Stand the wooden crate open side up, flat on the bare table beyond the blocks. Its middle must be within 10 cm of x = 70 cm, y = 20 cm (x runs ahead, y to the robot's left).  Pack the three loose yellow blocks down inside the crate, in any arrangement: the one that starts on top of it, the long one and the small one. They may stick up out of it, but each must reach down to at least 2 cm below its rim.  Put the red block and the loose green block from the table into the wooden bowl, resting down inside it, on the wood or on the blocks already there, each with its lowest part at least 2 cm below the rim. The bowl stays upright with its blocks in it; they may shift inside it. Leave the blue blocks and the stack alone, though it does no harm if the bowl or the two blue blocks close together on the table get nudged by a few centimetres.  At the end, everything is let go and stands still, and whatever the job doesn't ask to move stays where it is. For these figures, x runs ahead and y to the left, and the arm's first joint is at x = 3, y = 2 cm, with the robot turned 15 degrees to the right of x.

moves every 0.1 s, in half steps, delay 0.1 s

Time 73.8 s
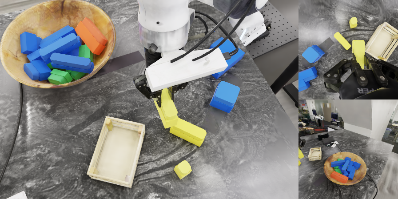C563 R509631313506597476405499469026e577534419

R403472436507544496490
R401478436507544496490
R403482439507542496490
R401494440508544498490
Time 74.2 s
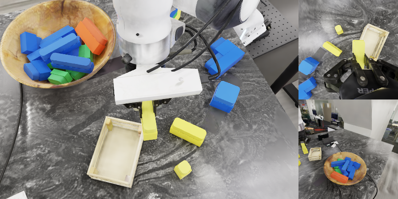C563 R498629304502597475401499488026e569537412

R403502439508546498490
R408508441508544498490
R429504457506532499490
R443512466506524499490
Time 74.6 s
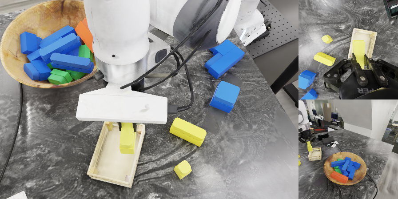C563 R488631296499597476400501506026e561541405

R452514475507520501490
R456516479507518501490
R459514480505516502490
R461510484504516503490
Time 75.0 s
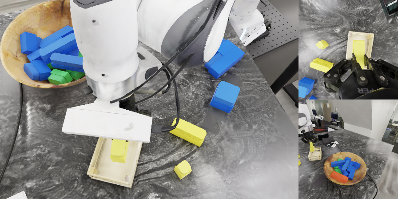C563 R484636293499598478401502513026e557544400

R462506486504514503490
R462502486503514505490
R462500486503512505490
R462500486501512506490
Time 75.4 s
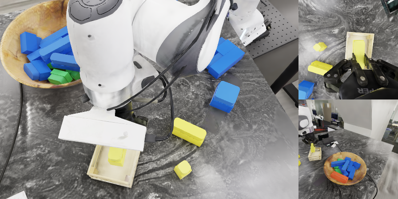C563 R483639291499598479401502516026e555546398

R462502486500512504490
R464498487500512504490
R466492490500510504490
R469488491501510506490
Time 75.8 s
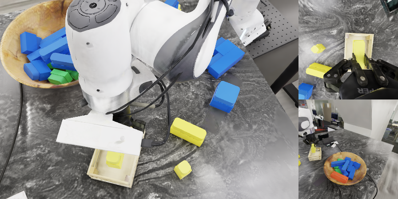C563 R482641291499598479402502518026e554547397

R470484490501508506490
R471484492501508506490
R471486492502508504490
R475488495502506504490
